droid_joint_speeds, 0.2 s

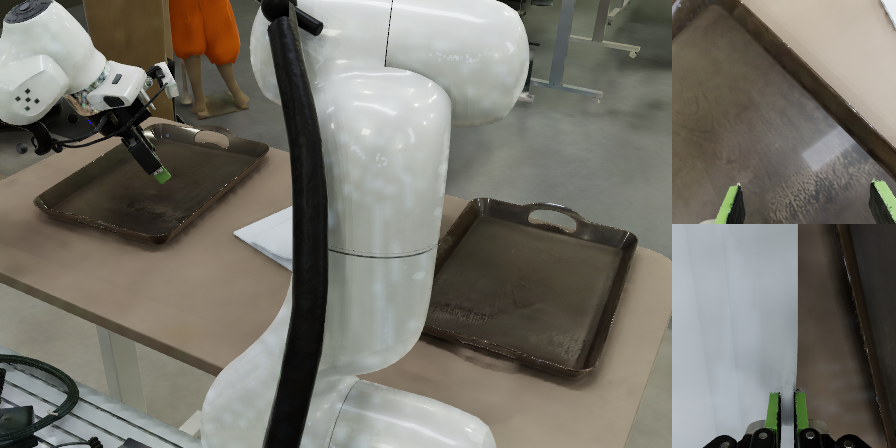R joints 9 12 15 -107 -3 119 41, 561 -172 109, 0 -1 -100, -24 -97 1, 9. L joints -20 -16 0 -157 -1 171 16, 472 230 92, 45 -19 -87, -54 -83 -10, 83. Camera -410 -641 704, 74 43 -52, 51 -86 0

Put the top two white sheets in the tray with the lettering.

[-0.04, -0.15, 0.00, 0.18, 0.06, -0.32, -0.13, 1.00, 0.00, 0.00, 0.00, 0.00, 0.00, 0.00, 0.00, 0.00]
